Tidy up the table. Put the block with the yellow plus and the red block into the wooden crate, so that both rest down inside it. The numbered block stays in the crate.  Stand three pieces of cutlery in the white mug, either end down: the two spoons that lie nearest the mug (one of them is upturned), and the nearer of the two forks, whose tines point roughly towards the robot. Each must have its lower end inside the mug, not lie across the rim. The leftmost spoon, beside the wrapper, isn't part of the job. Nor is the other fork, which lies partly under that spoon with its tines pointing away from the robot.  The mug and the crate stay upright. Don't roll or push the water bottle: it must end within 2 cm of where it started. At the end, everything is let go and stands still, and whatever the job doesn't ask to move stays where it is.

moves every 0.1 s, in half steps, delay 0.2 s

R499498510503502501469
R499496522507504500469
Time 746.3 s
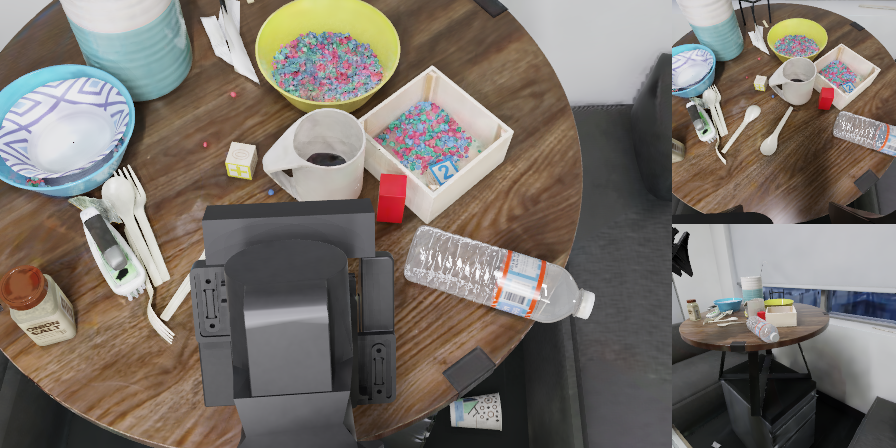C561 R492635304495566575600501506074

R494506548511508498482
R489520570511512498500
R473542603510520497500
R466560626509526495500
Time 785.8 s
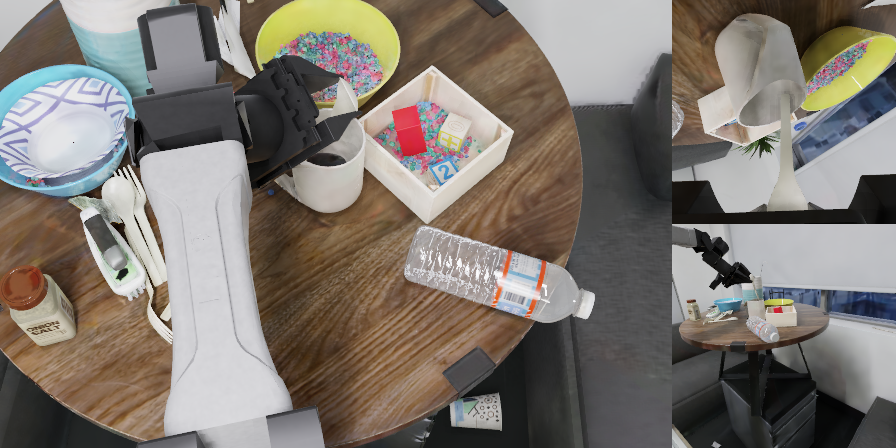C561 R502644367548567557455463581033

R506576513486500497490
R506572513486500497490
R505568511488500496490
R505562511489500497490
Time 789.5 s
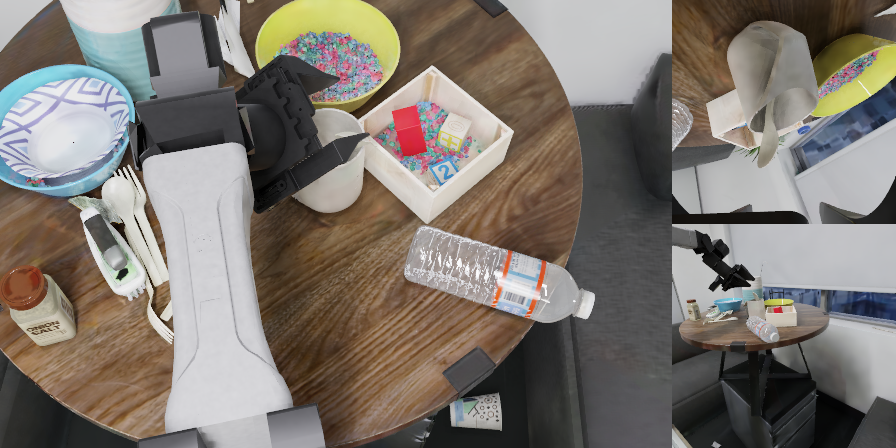C561 R500641363547568556455464581058

R439556418474524558462
R427574422472530578462
R419562432479536592477
R412580436476536599500
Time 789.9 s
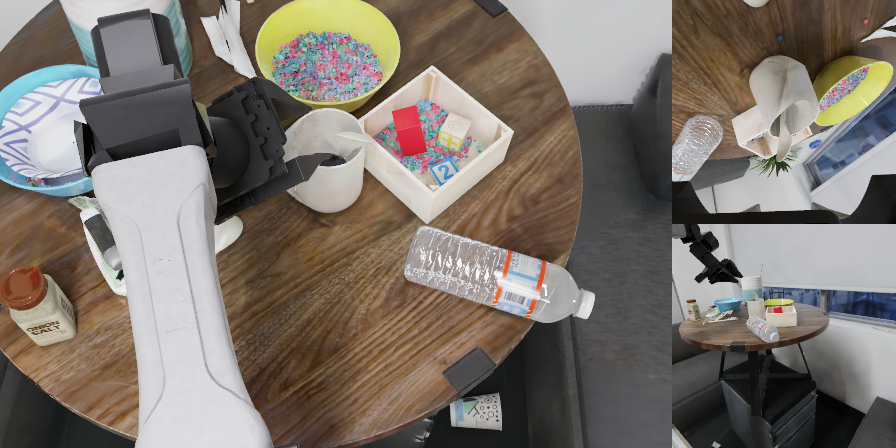C561 R492640353534579550469459586022

R412580436472534604508
R413560438475532606500
R424548443476534608500
R429536449482534609500
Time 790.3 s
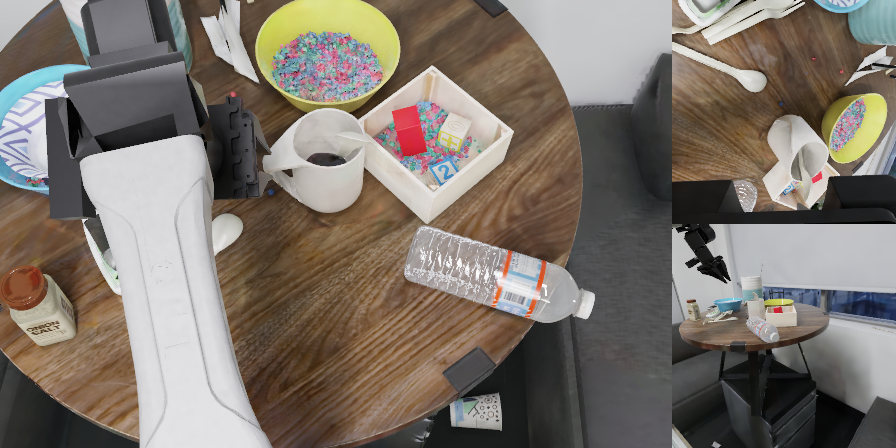C561 R480647346499591541502459591019

R429520464488536608500
R425518473491534606500
R428518478495532599500
R435522478493528593500
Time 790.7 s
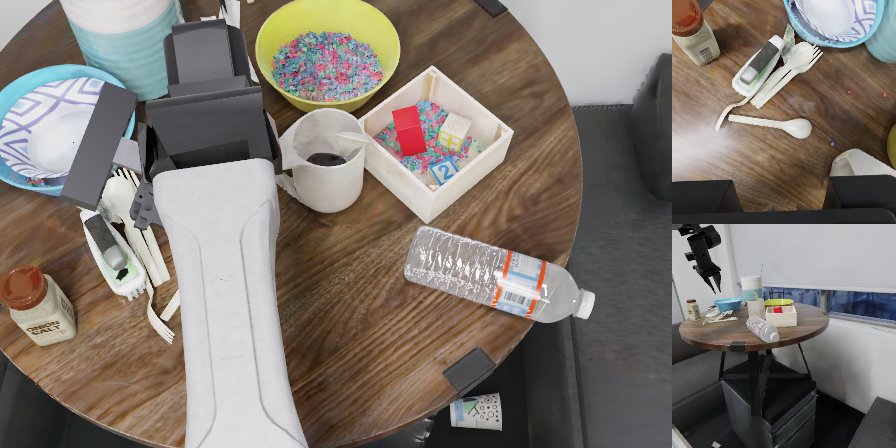C561 R474655335462587531535482592019

R443518483496526582500
R452510490498524574500
R456506494500522566500
R462504495500520558500
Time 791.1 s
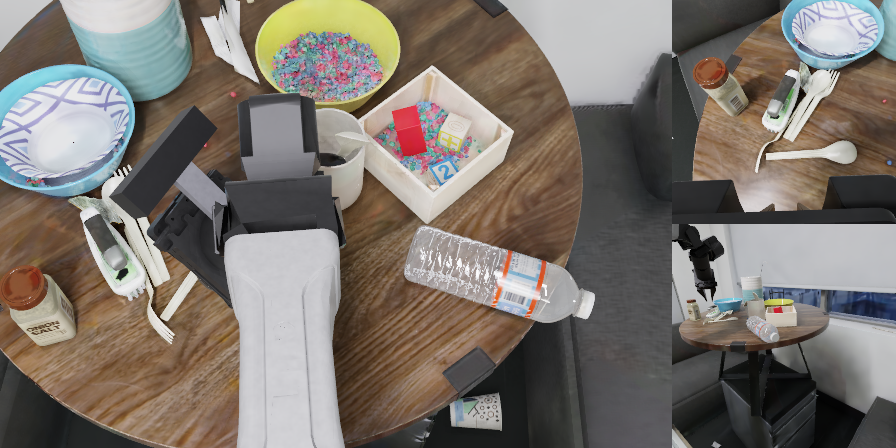C561 R468664328436569532551508586019

R466518497498518548500
R470534497495516538500
R473544498493512527500
R476550498491510520500
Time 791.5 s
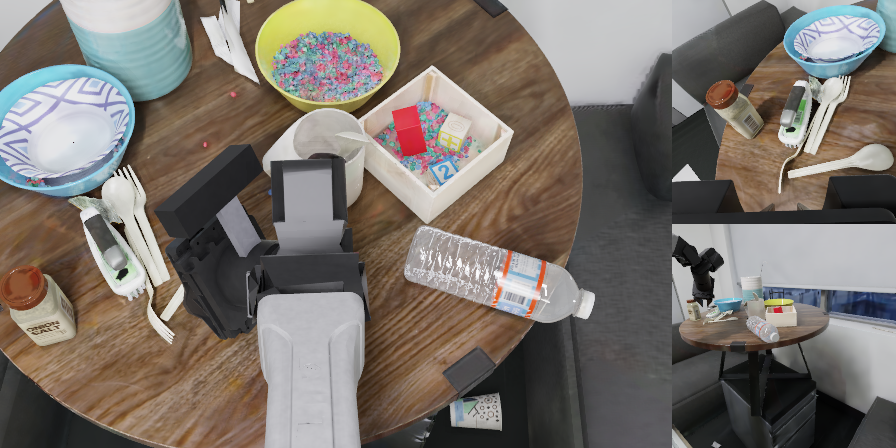C561 R464670325424555536555525580019

R479546501491506512500
R479550496489502509500
R483548491489502505500
R488546488488502503500
